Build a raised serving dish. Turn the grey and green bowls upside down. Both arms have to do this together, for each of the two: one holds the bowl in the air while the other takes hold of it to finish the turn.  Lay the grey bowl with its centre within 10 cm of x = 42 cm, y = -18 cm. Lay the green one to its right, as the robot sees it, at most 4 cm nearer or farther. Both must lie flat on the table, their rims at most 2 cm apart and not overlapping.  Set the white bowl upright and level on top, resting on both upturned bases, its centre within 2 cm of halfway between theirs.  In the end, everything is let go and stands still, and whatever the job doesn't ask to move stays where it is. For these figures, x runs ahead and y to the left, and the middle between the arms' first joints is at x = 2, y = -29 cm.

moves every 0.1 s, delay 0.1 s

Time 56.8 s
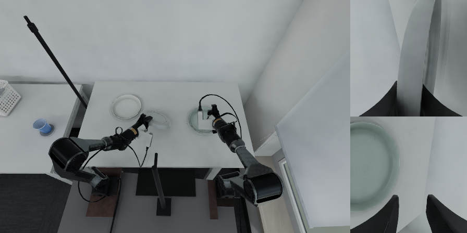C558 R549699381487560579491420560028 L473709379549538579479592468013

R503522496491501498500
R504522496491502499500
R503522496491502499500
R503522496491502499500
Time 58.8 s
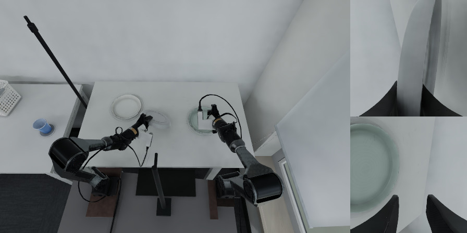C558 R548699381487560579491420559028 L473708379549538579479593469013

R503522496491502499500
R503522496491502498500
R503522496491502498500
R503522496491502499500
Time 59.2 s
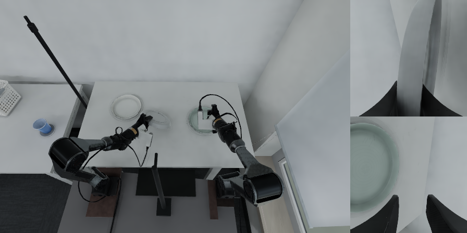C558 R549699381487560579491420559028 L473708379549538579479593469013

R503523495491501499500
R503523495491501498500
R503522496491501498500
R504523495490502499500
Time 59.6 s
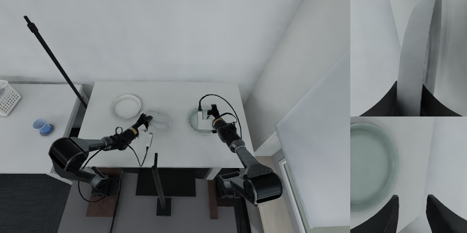C558 R548698381487560579491420559028 L473708379549538579479593469013

R504523495490502499500
R504523495490502498500
R504523496490502498500
R504523496490502499500
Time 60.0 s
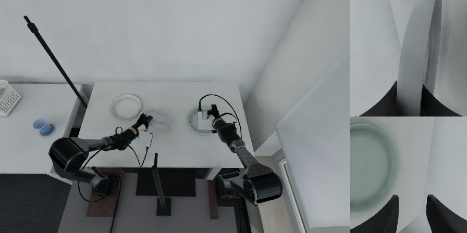C558 R548698381487560579491420559028 L473708379549538579479593469013

R504523495490502498500
R504524495490502498500
R504524495490502499500
R504524495490502498500
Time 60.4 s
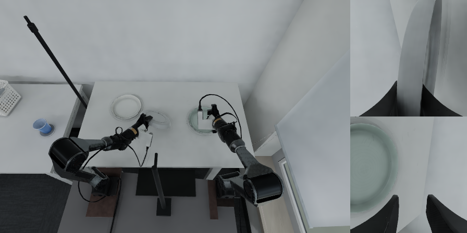C558 R548698381487560579491420559028 L473708379549538579479593469013

R504523495490502498500
R504523495490502499500
R504524495490502498500
R504524495490501498500
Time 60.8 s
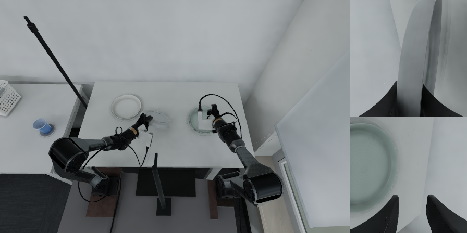C558 R548698381487560579491420559028 L473708379549538579479593469013

R504524495490502499500
R504523495490502498500
R504523495490502499500
R504524495490502499500
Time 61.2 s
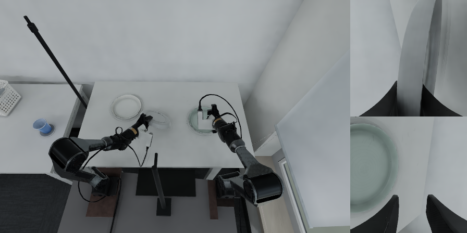C558 R548698381487560579491420559028 L473708379549538579479593469013

R504524495490502498500
R504523495490502498500
R504523495490502498500
R504524495490502498500
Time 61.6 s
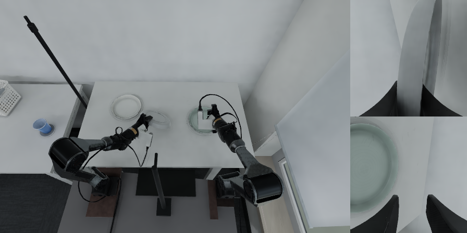C558 R548698381487560579491420559028 L473708379549538579479593469013

R503524495490502498500
R503524495490502499500
R503523495490501498500
R503524495490501498500
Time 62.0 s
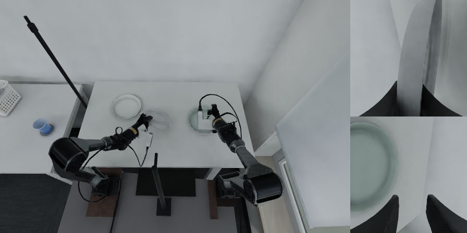C558 R548698381487560579491420559028 L473708379549538579479593469013

R503524495490501498500
R504524495490502499500
R504524495490502499500
R504524495490502498500
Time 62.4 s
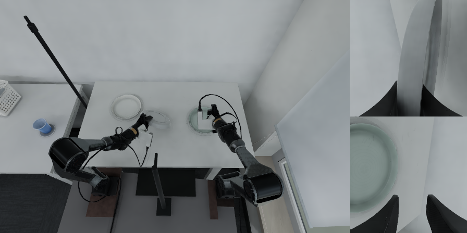C558 R548698381487560579490420559028 L473708379549538579479593469013

R504524495490502498500
R504523495490502499500
R504523495490502498500
R504524495490502498500
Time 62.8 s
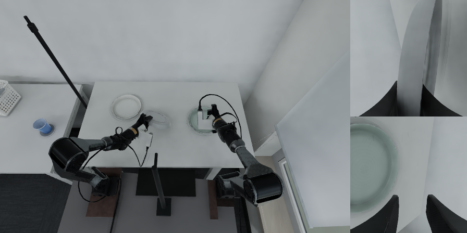C558 R548698381487560579491420559028 L473708379549538579479593469013

R504524495490502499500
R504524495490502498500
R504524495490502498500
R505530493487502498500 L499504503
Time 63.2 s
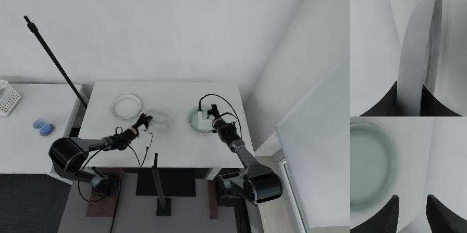C558 R548698381487560579491420559028 L473708379549538579479593469013

R505537490484502497500 L499508506501500499490
R506550484477502496500 L499512509501499498490
R508563479471503496500 L498515510501499498490
R507557481474503496500 L497512507
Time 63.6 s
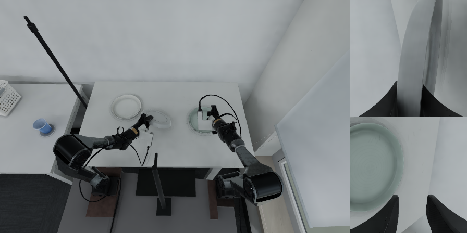C558 R549704379488567574490425566028 L473711381549535579481594470013

R507558479473503496500 L497509505
R508562476471503495500 L497508503500500499490
R507555478474502496500 L497506502
R507556475473502496500 L497504500
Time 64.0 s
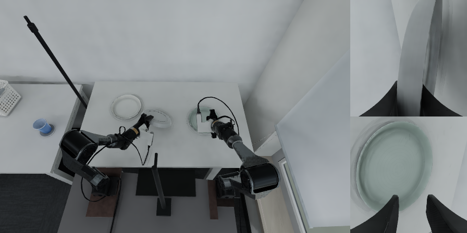C558 R549713376490577564490436576028 L473713383550534580483594470013

R508560472471502495500 L497504499
R508553473473502495500 L497504499
R508554473473503496500 L494508495498500502514
R508556473473503496500 L491511490496500503506
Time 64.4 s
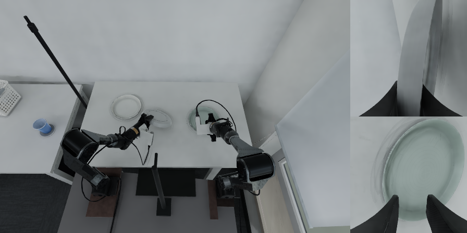C558 R550723374492585552488448585028 L473713383550534580483594471014

R507559475475503496500 L488516485494500504510
R507557478479502496500 L486519481492500506505
R506549481484502497500 L485522480490500507513
R506545482485501498500 L485524479489500508510
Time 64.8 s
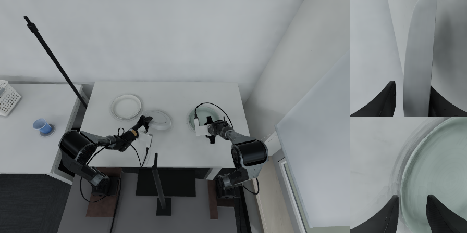C558 R550733373494590542489457590028 L471715380549537579481593468028

R506539478485501498500 L485526479489500508515
R507535476485501497500 L484528479488499508511
R507529474485502497488 L485530479488500508516
R507526472485502497488 L486530479488500508512
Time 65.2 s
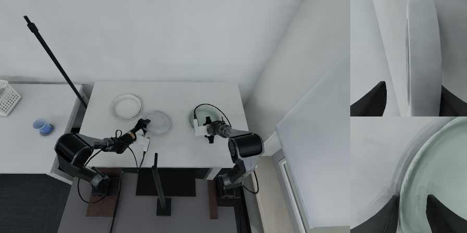C558 R550738376494590542489457590023 L468720375546547575475588460051

R507525472485502497478 L486529478490500506517
R507524472485501497483 L485528477492500505512
R507521472485501497500 L483519473494500504506
R507518472485501497500 L482510470495500503500
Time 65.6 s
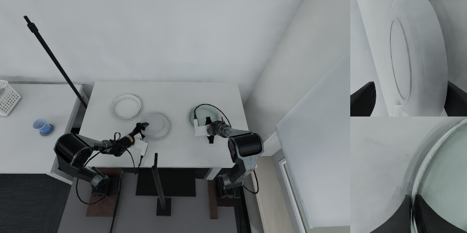C558 R550738375494591542490458590002 L465725370545552573472585456067

R506513472486501497500 L483493471495500502500
R506507474487501498500 L484483473495499502500
R506507475487501498499 L487491478493499503500
R501500479489501499499 L497492489489497500500
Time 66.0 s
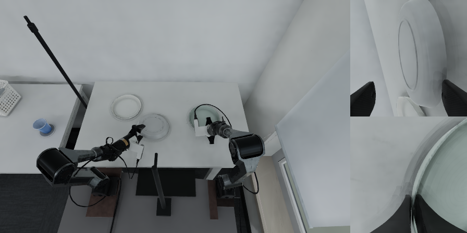C558 R551736373494591540489460591002 L461716363546550574475587457068

R497493483492502501499 L506489499486495496500
R488493490496502504499 L515485507483493492500
R480498495500503506499 L519486511481492489500
R482506494498503506499 L515495507483493492500
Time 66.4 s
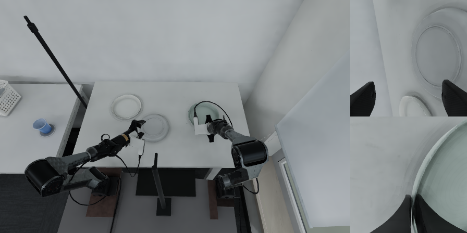C558 R548730375492589545490455589002 L465707366546551572485585449068

R480506498501504508499 L515496507482493492495
R478506500502504509499 L516496507481493493495
R481509498501503507499 L513499505483494494500
R480508499502503508499 L514496505482493493500
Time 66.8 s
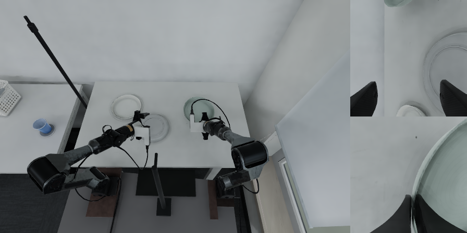C558 R540726379484582555497444583002 L471698372548553570501579439064

R478507500503504510499 L516493506481492492500
R483509498501503508499 L513497504483493495500
R482507499502504510499 L512494504483492495495
R480505499503504511499 L512491504482491494495
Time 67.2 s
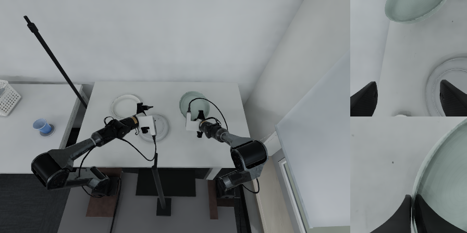C558 R531721383476571566507433574002 L478690376549556567518568429061

R484508498501503509499 L508495502485493495500
R482504499503502509499 L509491502484492494500
R480501500505503511499 L510488502482491493500
R477496500507503514499 L513485502479488491500
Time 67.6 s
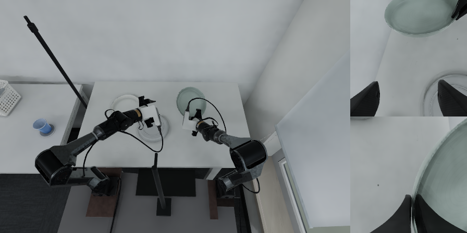C558 R524716385468559574517426565002 L482681379550558564533556424059

R477493501508504516499 L512485502479487490500
R479490499508504516499 L511488500479486490500
R480488498509503516499 L509489500479486491500
R482486497509503517499 L507489499479486491500
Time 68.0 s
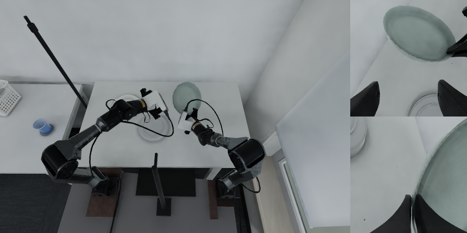C558 R516708386461542582531422554002 L488672381551561561551537422059

R484485496509503517499 L506489498480486491500
R485485494509502516499 L505489497480486491500
R487485493508502516499 L505489496480486491500
R491489493507501513499 L503490495480486492500
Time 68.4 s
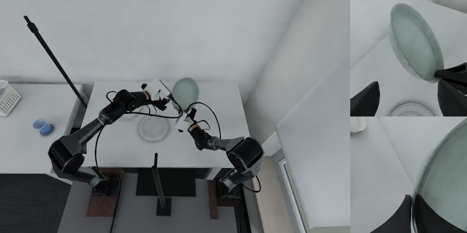C558 R510696385456517588551424540002 L492662383551563558569511428059

R493493494505501511499 L502491494481486492500
R496501496502501506499 L499496494484488495500
R497507497500500503499 L497501494487491498500
R498511498 L496504494490494501500
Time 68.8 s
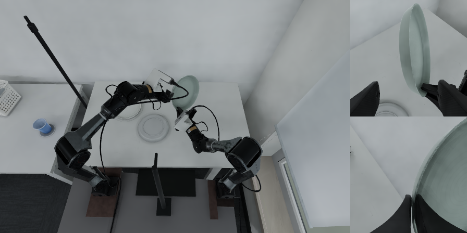C558 R508690383456505590560427533002 L495656382552565555578491438059

R498514498497500499499 L495506495492496503500
R498515499497500498499 L494507495493496503500
R499515500497500498499 L494507495493497503500
R499515500497500498499 L493509495494498504500
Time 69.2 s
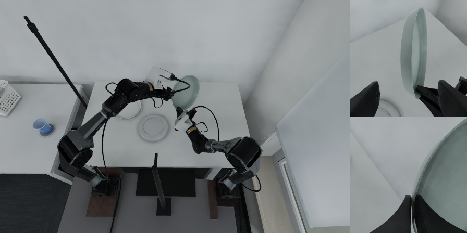C558 R508689383456503590561428532002 L495654382551566555580485443059

R499516500497499498499 L493510495496499505500
R499517500497499497499 L493511495496499505500
R499517500496499497499 L493511495496500505500
R498517500497499497499 L493512496497500506500
